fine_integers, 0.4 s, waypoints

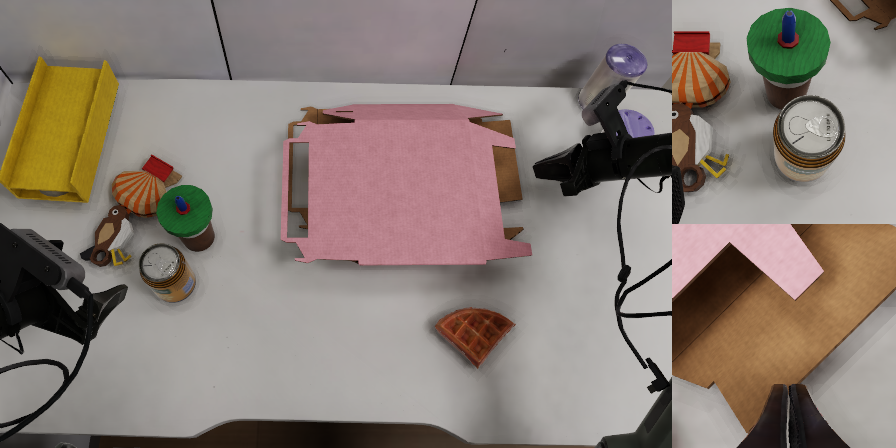R 460 -322 63, 25 69 -68, 72 -60 -35, 0. L 239 296 201, 59 -39 -70, -54 -84 1, 96. Camera 10 5 863, 40 -1 -91, 0 -100 1
45960,-32217,6310,-22627,-8731,-6940,0,23893,29629,20057,25989,-7553,10755,9562

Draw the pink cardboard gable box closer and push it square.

45609,-31927,6647,-22011,-8733,-7012,0,23875,29606,20047,25981,-7556,10745,9552
